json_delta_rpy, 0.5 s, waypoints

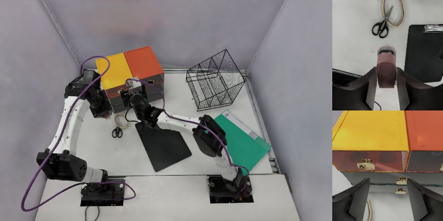R 409 170 227, 91 38 -13, 39 -92 -2, 63. L 280 275 239, 36 3 -93, 41 -90 13, 28. Camera -162 9 970, 53 -1 -85, -2 -100 0

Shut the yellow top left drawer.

{"right": {"position": {"x": -20.4, "y": 34.0, "z": -11.7}, "rotation": {"roll": -0.5, "pitch": -1.2, "yaw": -1.3}, "grip": 0.68}, "left": {"position": {"x": 17.3, "y": 24.2, "z": 34.6}, "rotation": {"roll": -3.4, "pitch": -0.6, "yaw": -7.5}, "grip": 0.00}}
